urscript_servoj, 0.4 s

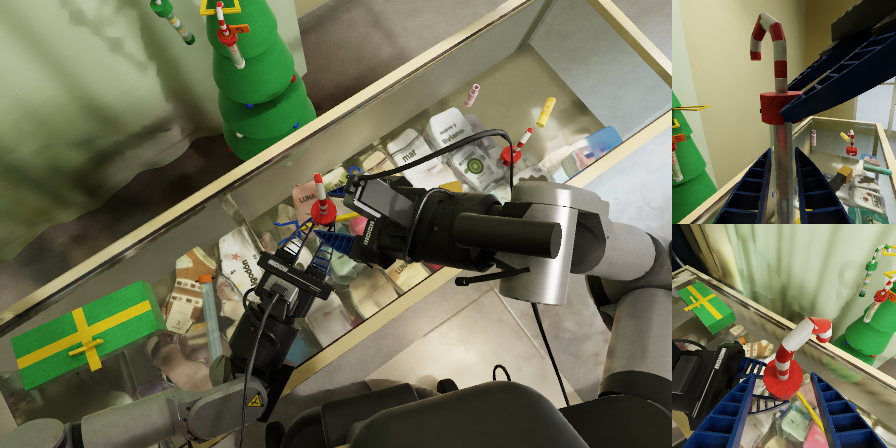R joints -44 -50 14 -140 -66 77 -72, 366 -9 258, 46 68 -57, 83 -55 0, 55. L joints -37 60 -79 -127 -80 49 -29, 370 3 202, 72 -67 17, -68 -73 0, 22. Camera 186 31 910, 25 -6 -97, -25 -97 0
servoj([-0.7668, -0.8655, 0.2499, -2.4434, -1.1565, 1.3444, -1.2653]) # right
rq_move(118) # right
servoj([-0.6382, 1.0422, -1.3724, -2.2214, -1.4044, 0.8548, -0.5131]) # left
rq_move(200) # left

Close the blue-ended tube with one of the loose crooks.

servoj([-0.7318, -0.9843, 0.0221, -2.5163, -1.3880, 1.3837, -1.2516]) # right
rq_move(117) # right
servoj([-0.6382, 1.0422, -1.3724, -2.2218, -1.4036, 0.8521, -0.5121]) # left
rq_move(255) # left
